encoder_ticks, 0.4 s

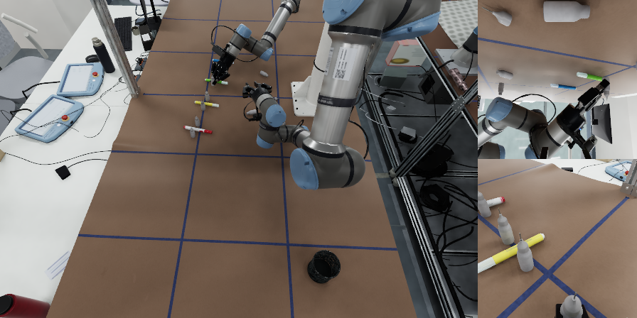R joints 29 -56 70 -24 85 32, 563 -82 40, 54 46 -70, 65 -76 0, 20. L joints -20 -107 -84 -198 -88 -196, 358 103 175, 32 -91 -25, 95 33 1, 40. Camera 383 1114 1006, 2 -57 -82, -100 -3 0
2376,1407,2849,1770,3010,2413,20,1823,836,1088,-202,1049,-180,40

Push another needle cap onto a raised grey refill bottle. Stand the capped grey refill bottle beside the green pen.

2376,1404,2850,1769,3002,2417,0,1823,836,1088,-202,1049,-180,40
